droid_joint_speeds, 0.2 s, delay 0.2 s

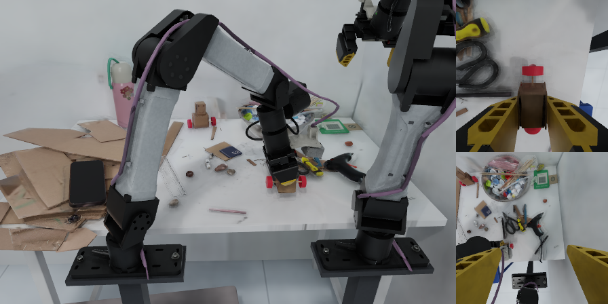R joints -13 76 99 -84 -6 -10, 271 -277 320, 47 0 -88, -2 -100 -1, 94. L joints -53 110 76 -43 9 33, 217 -103 56, 0 -27 -96, -100 -5 1, 33. Camera -477 65 509, 88 -4 -48, -4 -100 0

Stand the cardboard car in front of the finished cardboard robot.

[0.00, 0.00, 0.00, 0.00, 0.00, 0.00, 0.00, 0.00, 0.01, 0.01, -0.02, 0.00, 0.00, 0.65]
